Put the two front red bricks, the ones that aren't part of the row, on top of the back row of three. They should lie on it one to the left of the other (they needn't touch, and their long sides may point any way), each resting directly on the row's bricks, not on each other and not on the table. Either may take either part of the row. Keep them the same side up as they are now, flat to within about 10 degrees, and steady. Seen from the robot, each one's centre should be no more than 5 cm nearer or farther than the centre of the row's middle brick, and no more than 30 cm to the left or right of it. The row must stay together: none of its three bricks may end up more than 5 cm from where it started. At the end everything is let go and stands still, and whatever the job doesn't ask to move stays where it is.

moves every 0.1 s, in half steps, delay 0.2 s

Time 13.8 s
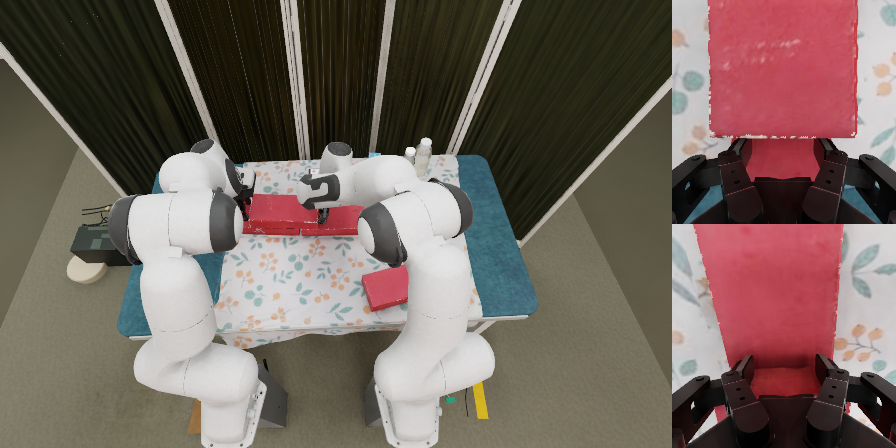C558 R487767428483598500495499400060e536638339 L423763429518598501499501400059e430633335

R478500511503496505500 L533516503497498495500
R478500511503496505500 L533516503497498495500
R478500511503496505500 L533516503497498495500
R491498511503496505500 L520516503497498495500
R504498511503496505500 L508514503497498495500
R520496511503496505500 L493512505497498495500
R534494509502494507500 L479510504497500495500
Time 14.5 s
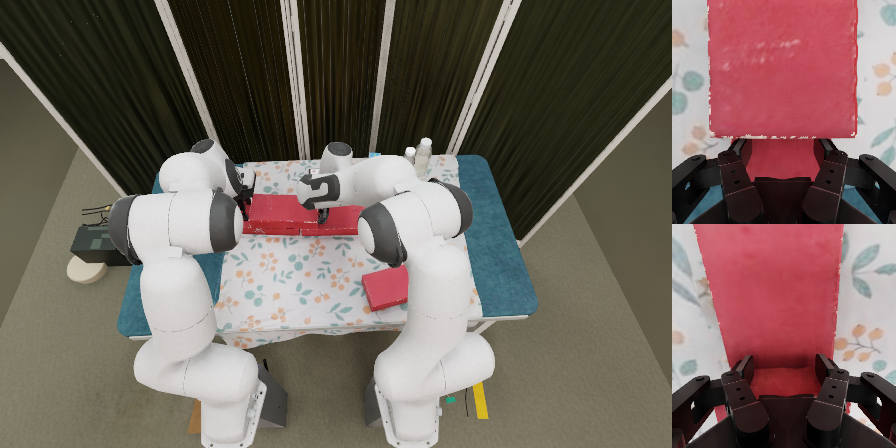C558 R487767428483598500495499400060e536638339 L423763429518598501499501400059e430633335

R540474504501494506500 L471494505497500495500
R542454502501496506500 L468478502495500496500
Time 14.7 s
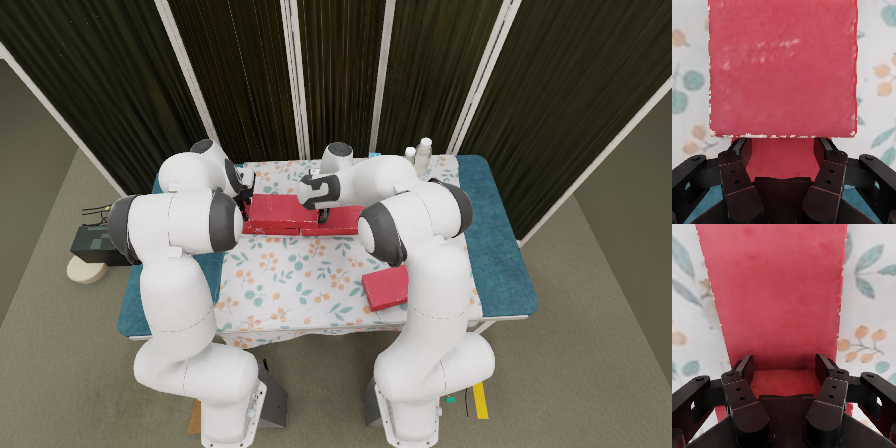C558 R488767429482598500495500400060e537638340 L422763429518598501499501400059e429633335

R528424497501496506500 L478450503495500496500
R516394490499496504500 L488424498
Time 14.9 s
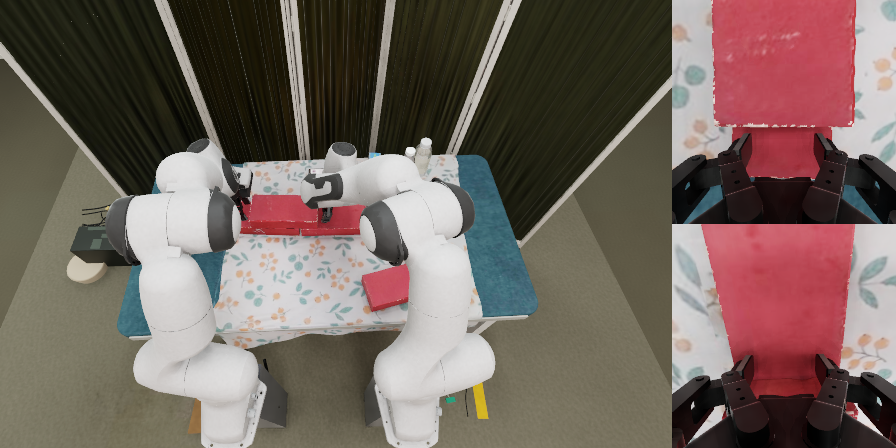C558 R491768430482598501496500400060e538638340 L420763429519598501499501400059e429633335

R517374475498494506500 L507404485
R523366467498492506500 L518394471
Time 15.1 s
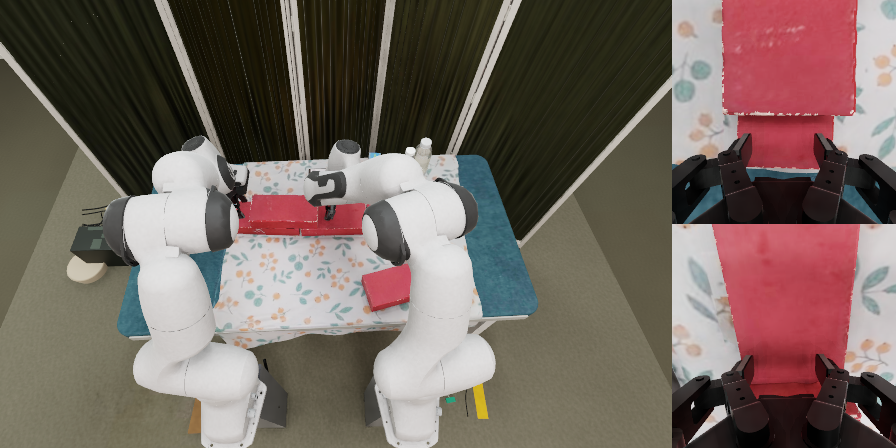C558 R493765431482598502495501400060e539637339 L418760431520598501500501400059e428632335

R546394455498492506500 L538418449495496503500
R564428441496490505500 L555448431493492505500
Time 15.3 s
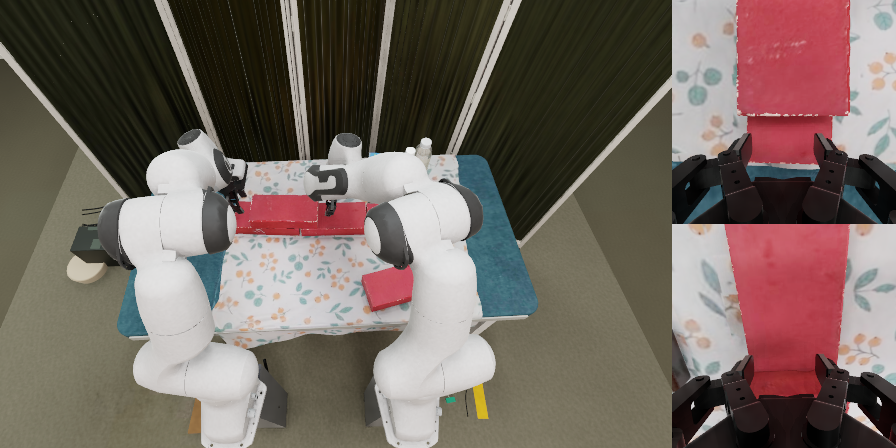C558 R494758431482598502496501400060e540634336 L419754431522598502499502400059e427630332

R576458430495490506500 L566478417492492507500
R581476424495490506500 L572498409492492507500
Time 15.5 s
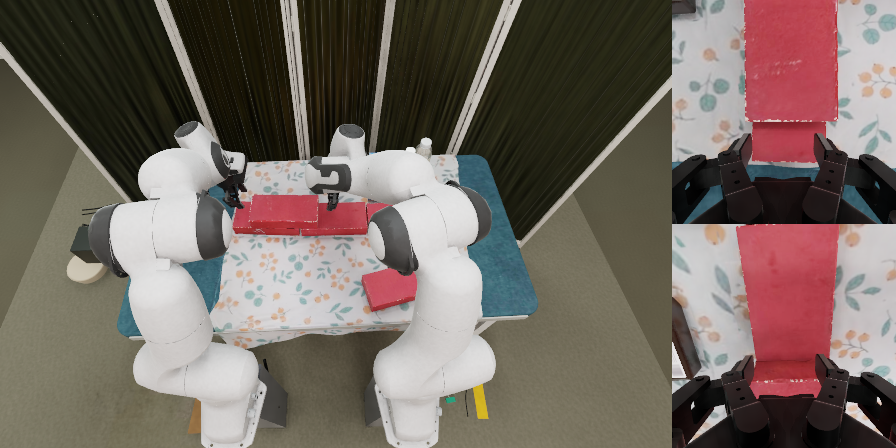C558 R496750431483598502497502400060e541631331 L422746431523597502499503400059e427628327

R581482424497490508500 L571504411494492508500
R577480426497490508500 L568504414497490508500
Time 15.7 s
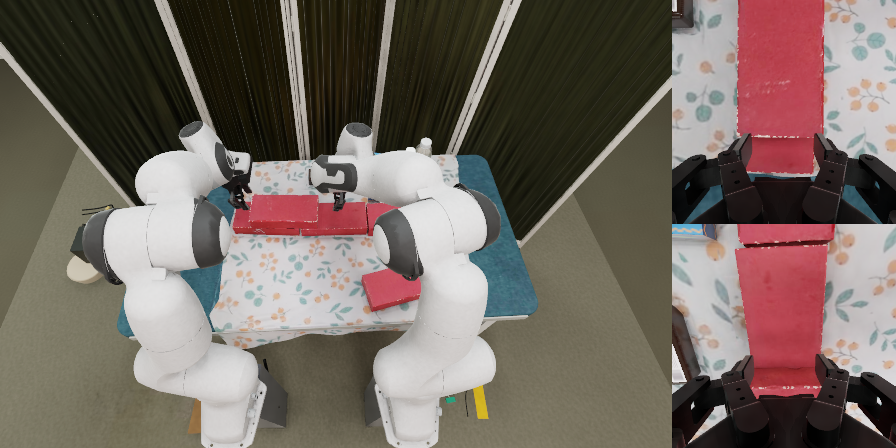C558 R502749428483599502499501400060e543628328 L428744426524597501500501400059e428625323

R576476427499490507500 L567502415497490508500
R576474427499490507500 L567498415498490509500
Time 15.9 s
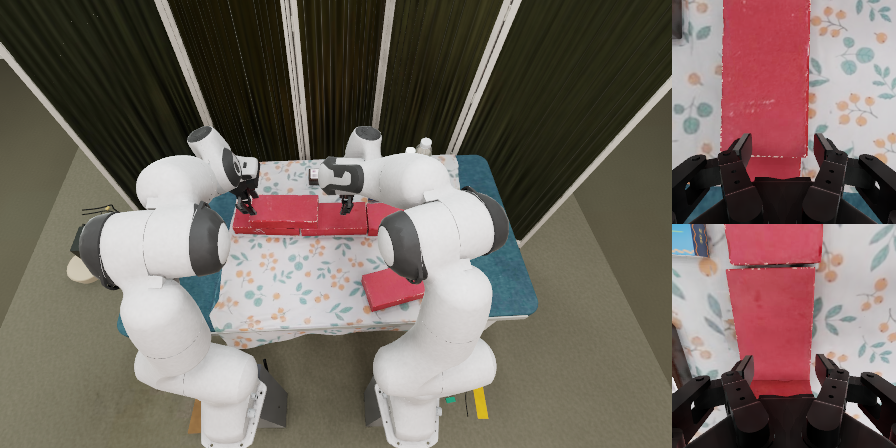C558 R508749424483599500500500400060e544627326 L434745421524597501502500400059e429624320

R574474429499490507500 L563498417498490509500
R574474429499492507500 L565496419499490507500
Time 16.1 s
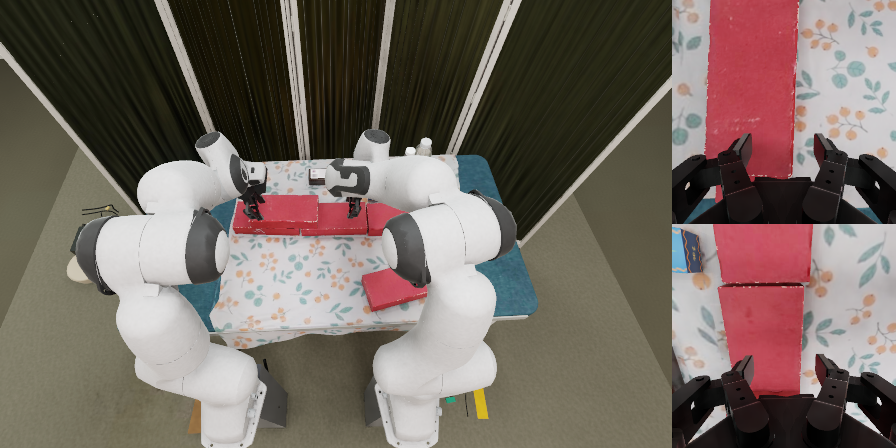C558 R513749421483599499502500400060e546625323 L440745417524597500503500400059e429622316

R574476429499492507500 L565496419499492507500
R573476428499492507500 L563496420501492508500
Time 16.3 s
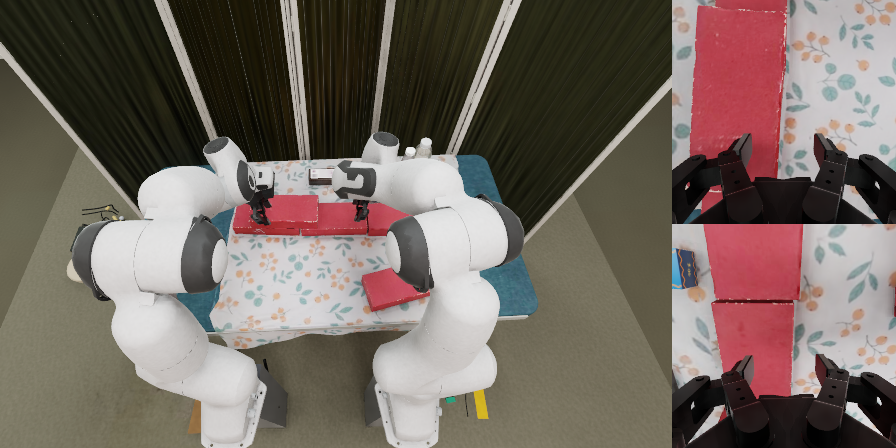C558 R519749418483599499504500400060e547624320 L446745412524597500505499400059e430621313

R573476428501490508500 L563496420501492508500
R571476426501490508500 L565496421501490508500
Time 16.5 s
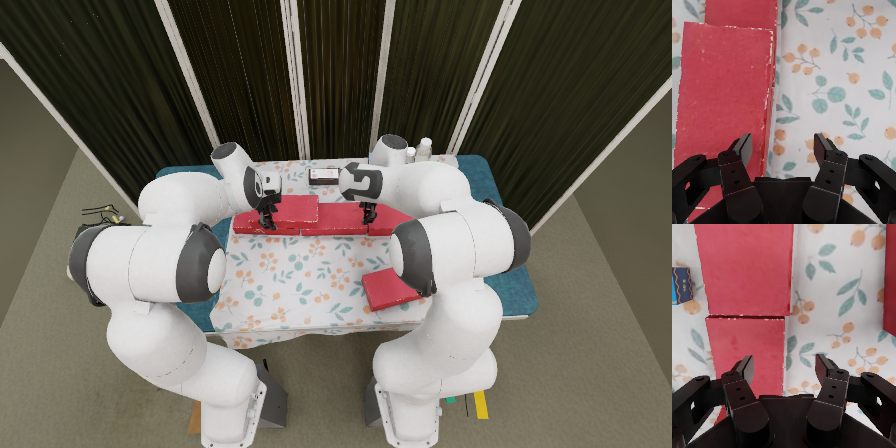C558 R525749415484599499505500400060e548623317 L452745407524597500507499400059e430620309

R570476428501490508500 L562498422501490508500
R568478427501492508500 L561498423501490508500
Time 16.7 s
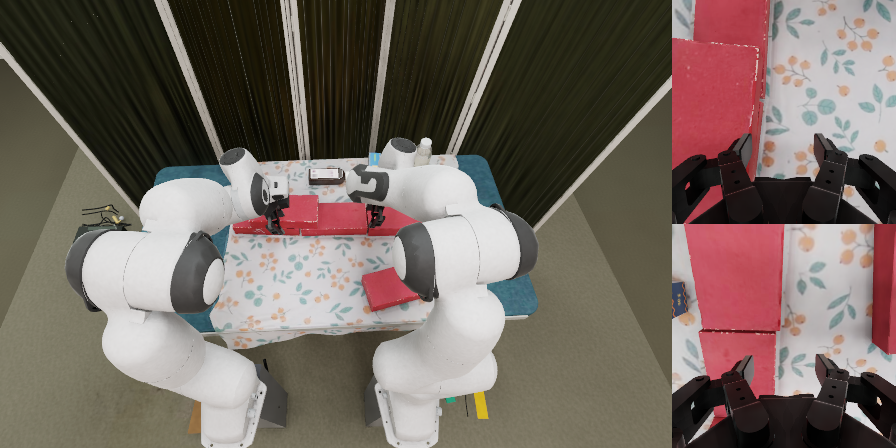C558 R531749412484599498507500400060e549621314 L458745403524597501508499400059e430619306

R568478427500492510500 L561498423501492508500
R566478427500492510500 L561498426501492508500
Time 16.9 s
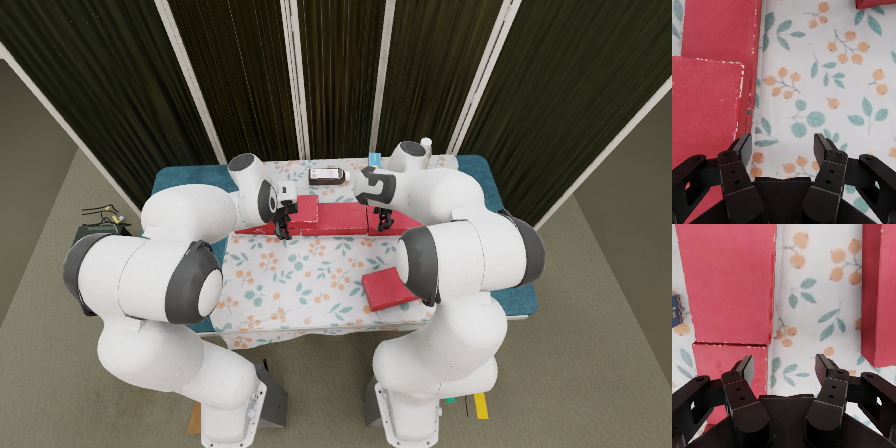C558 R536749408484599498509500400060e550620311 L464745398524597501510499401059e430618303

R566482427500490510500 L561502426502490507500
R564484429500490510500 L563504427502490507500
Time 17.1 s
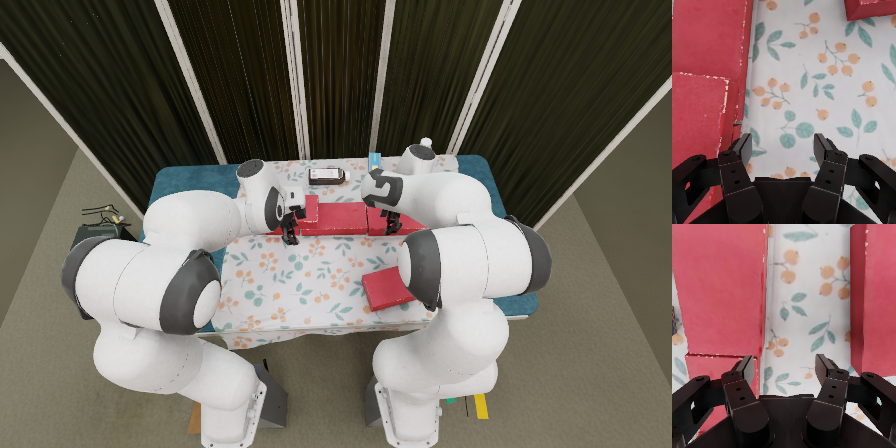C558 R542749405484599498510500401060e551620309 L469745393523597501511498401059e430618300

R563488430500490510500 L560506428502490507500
R563492430501490508500 L562510429502490507500
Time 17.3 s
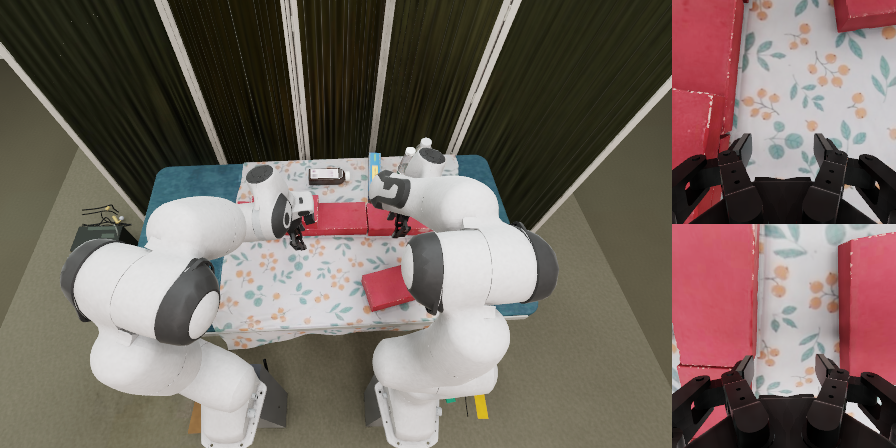C558 R548749402484599497512499401060e552619306 L475745389523597501513498401059e431618298

R563494430501490508500 L563512430503490505500
R562496432501490508500 L562514432502490504500
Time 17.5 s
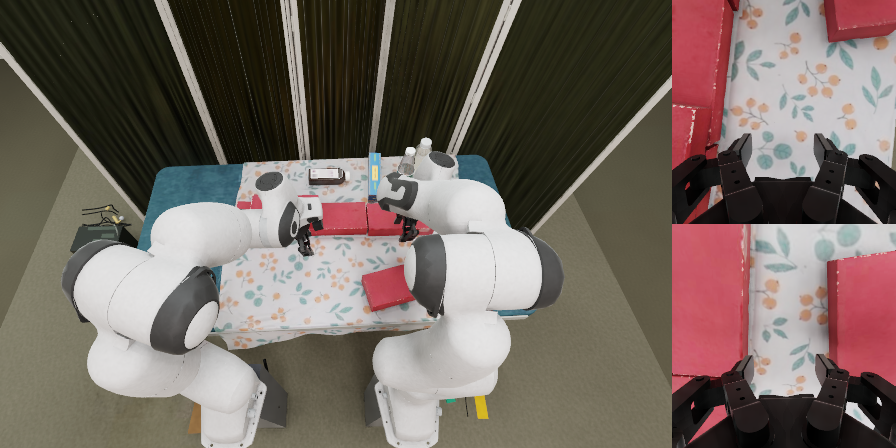C558 R553750398484599497513499401060e553619305 L481746384522597501514498401059e431617296

R562498432502490507500 L563516430502490504500
R563500433502490507500 L563518430502488504500
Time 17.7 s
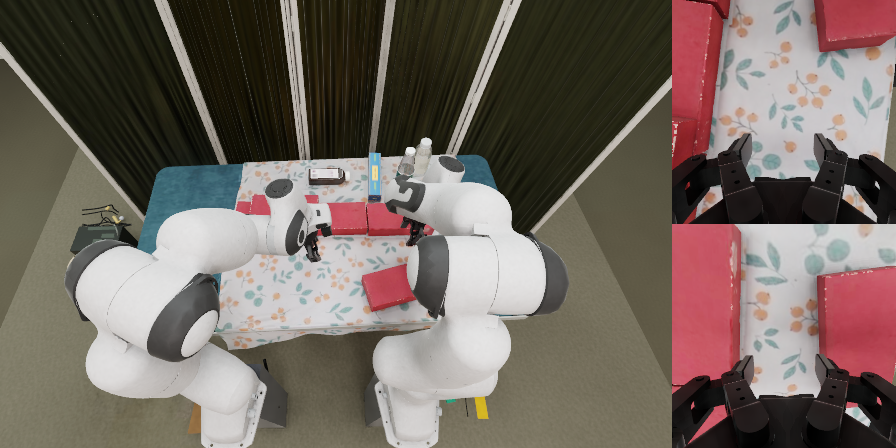C558 R559751395483599496515499401060e554618303 L486747380522598502516498401059e432617295

R562502434502490507500 L563520433502488501500
R565506434503490505500 L565524434502488501500
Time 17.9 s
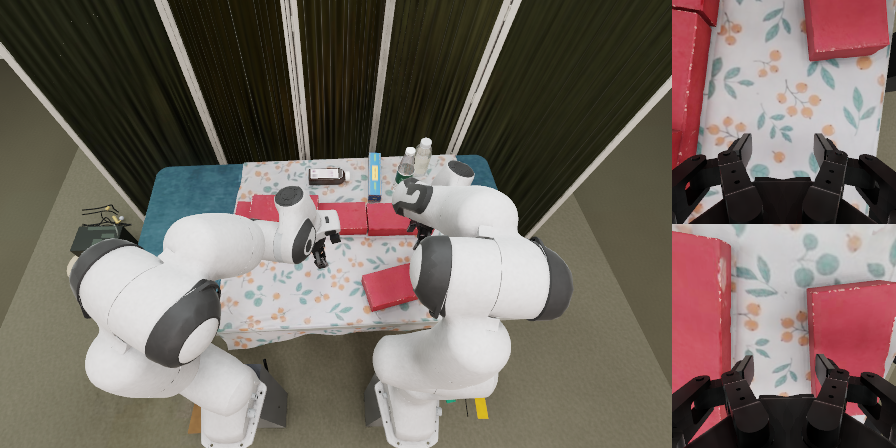C558 R564752392483598496516499401060e554618302 L492748375521598502517499401059e433617295

R567510435502490504500 L567530435500488503500
R565512437503488502500 L565534437500488503500
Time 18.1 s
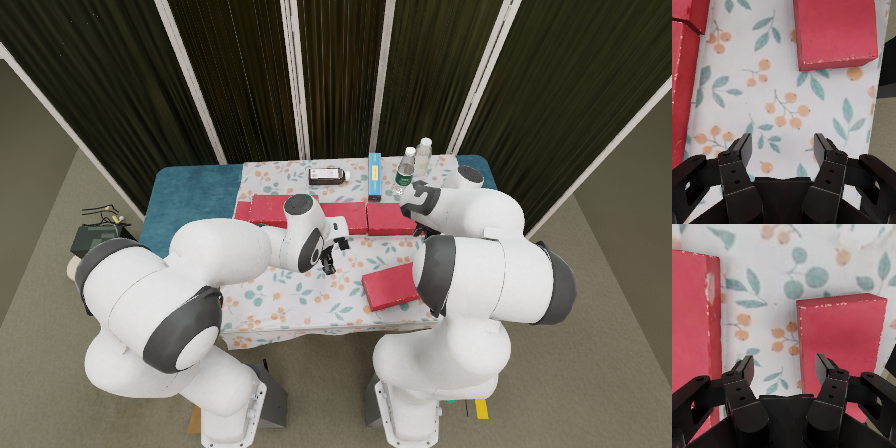C558 R569753388482598495517498402060e555618302 L497749371521598503518499402059e434617294

R543504452503490502500 L546532455500492503500
R536506457505490504500 L543536462500492503500
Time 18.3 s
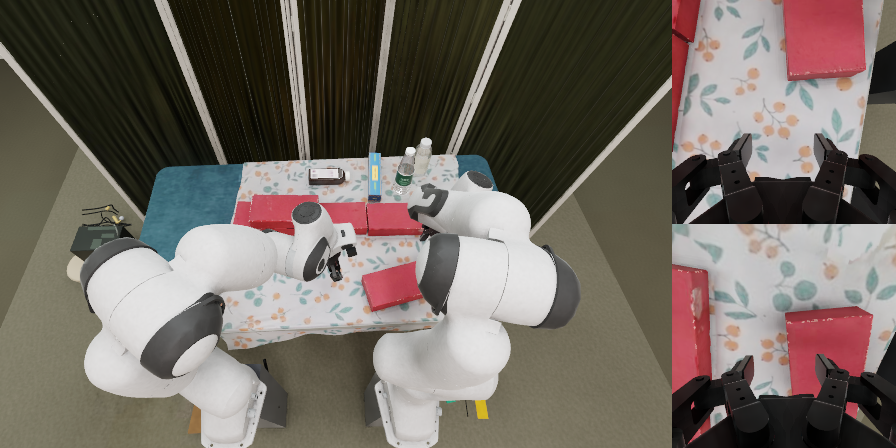C558 R574755385481598494519498402060e556618301 L502750366521598504520499402059e435617293

R533506462505492504500 L536536470499492502500
R533508462503492502500 L536536470499492502500
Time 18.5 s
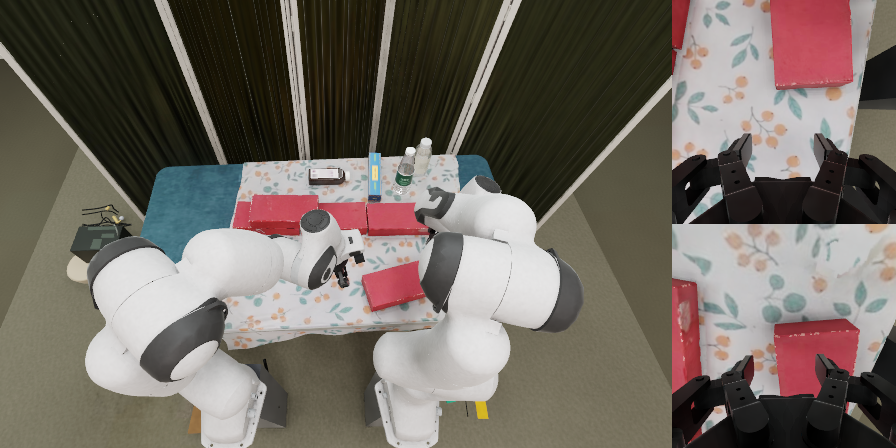C558 R578756382481598494520498402060e557618301 L506751362521598504521500402059e437618293

R531510464503492502500 L536534470499494504500
R525508469503492502500 L531530474499494504500
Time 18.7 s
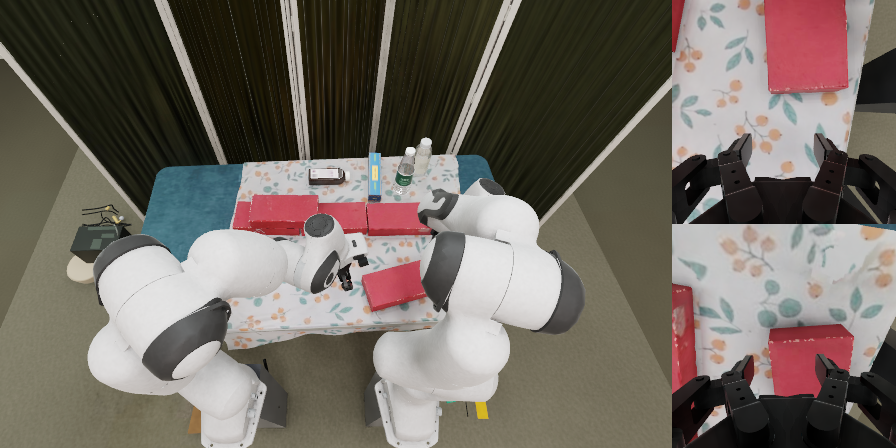C558 R581757380481598494521498402060e558618301 L509752360521598505523500403059e438618294

R521508473503492502500 L526528480499494504500
R519510477503492502500 L524526486
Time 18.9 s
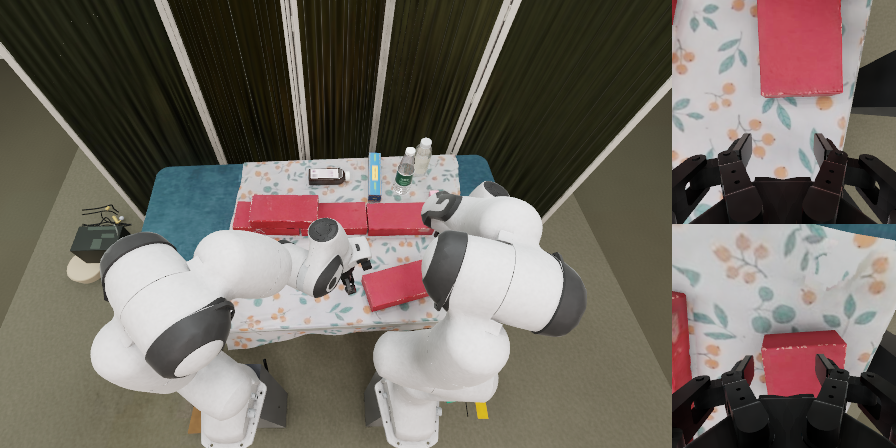C558 R583757379481598494521498402060e558618301 L511754358521598504524499403059e439618295

R517510478503492502500 L522524489
R516510477503494502500 L523524490
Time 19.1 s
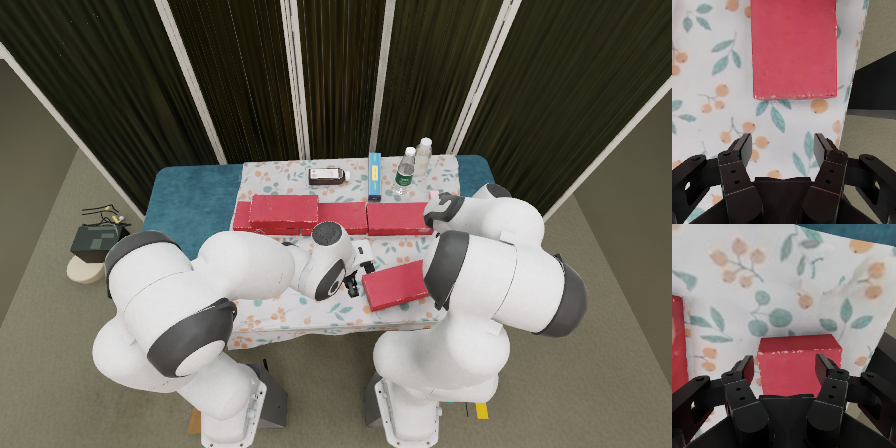C558 R584758378481598495522499402060e558618301 L512755357521598504525499403059e440618295

R516510477502494501500 L524524489
R516510477502494501500 L527522488
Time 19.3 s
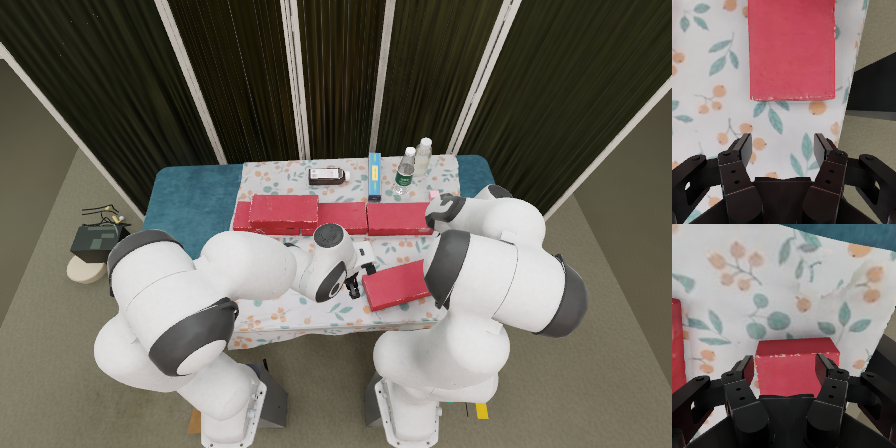C558 R585758377481598495522499403060e559618301 L513755356521598504525499403059e440618296

R512508479503494502500 L523520490
R509506482503494502500 L519518495
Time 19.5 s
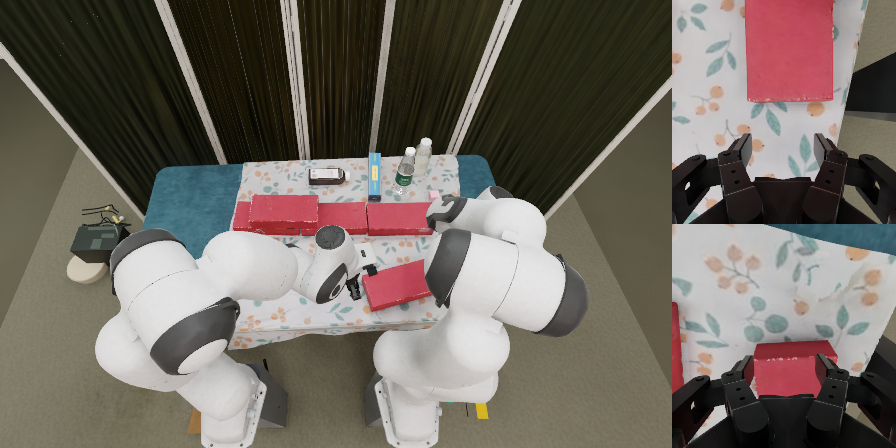C558 R587759376482598495522499403060e559618301 L514756355521598504525499403059e441618296

R505504484503494502500 L515518497
R502502484502494504500 L513516500
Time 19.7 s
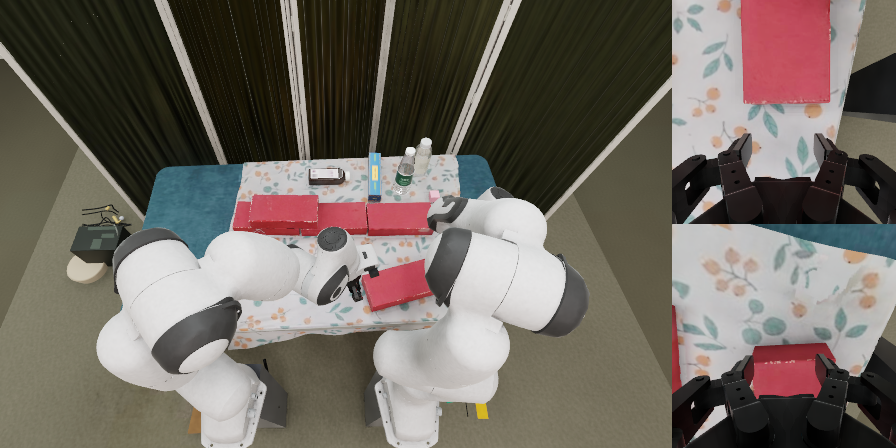C558 R587759376482598495523499403060e559618301 L515756354521598504525499403059e441619296

R501500486502494504500 L513516500
R501500486502494504500 L513516500
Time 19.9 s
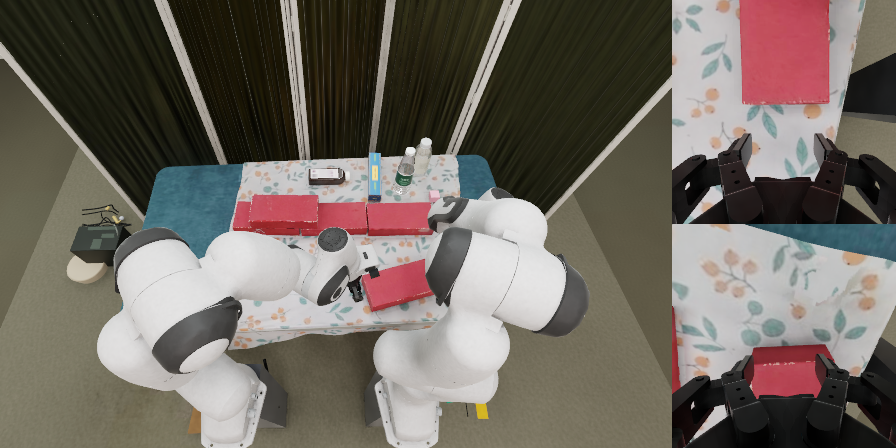C558 R588760376482598495523499403060e559618301 L515757354521598504525499403059e441619297

R501500486502494504500 L513514500
R501500486502496504500 L513514500
R501500486 L513514500
R501500486 L513516500
R501500486 L513516500
R501500486 L511514499
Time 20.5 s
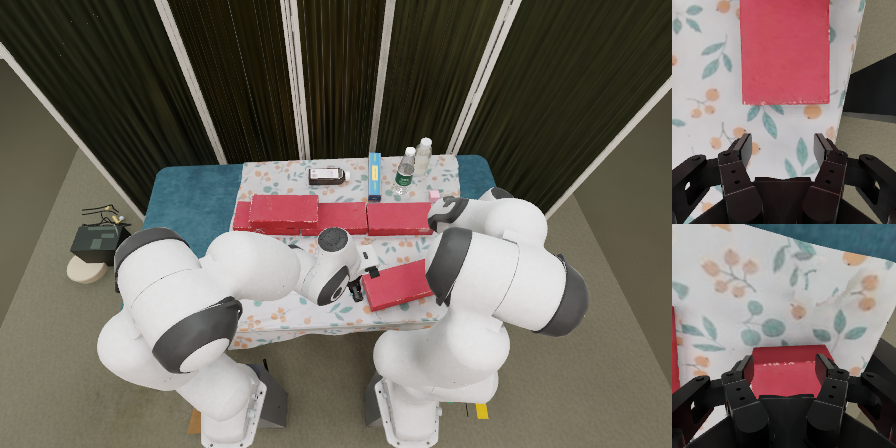C558 R588760376482598495523499403060e559618301 L515757354521598505525499403059e442619297

R500500487 L510512500
R497498490 L507510501
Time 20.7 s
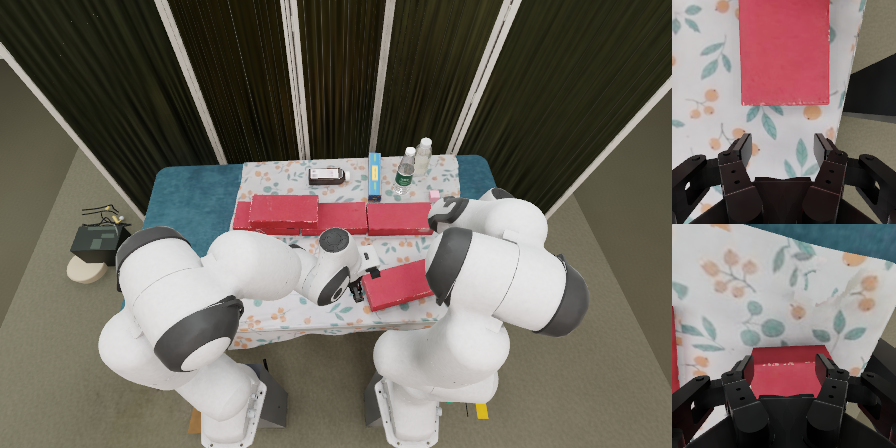C558 R588760375482598495524499403060e559618301 L516757354520598504525499403059e442619297

R494496495 L507508501
R493496499 L507508501
